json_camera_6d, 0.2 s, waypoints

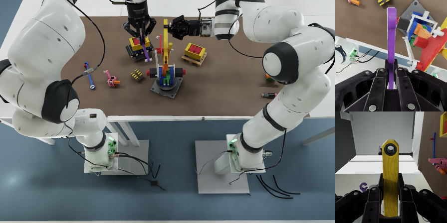R -7 -413 951, -100 2 1, 2 42 91, 23. L -107 -295 802, 3 60 80, 95 -27 17, 10. Camera 982, -2 -42 -91
{"right": {"position": [-0.007, -0.413, 0.951], "rotation": [-0.008, -0.906, 0.424, 0.018, 0.424, 0.906], "gripper": 0.023}, "left": {"position": [-0.107, -0.295, 0.802], "rotation": [-0.314, -0.755, 0.576, 0.949, -0.267, 0.167], "gripper": 0.010}}

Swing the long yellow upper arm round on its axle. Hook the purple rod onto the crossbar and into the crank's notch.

{"right": {"position": [-0.008, -0.412, 0.950], "rotation": [-0.005, -0.903, 0.429, 0.019, 0.429, 0.903], "gripper": 0.000}, "left": {"position": [-0.043, -0.230, 0.773], "rotation": [-0.214, -0.766, 0.606, 0.976, -0.189, 0.105], "gripper": 0.000}}
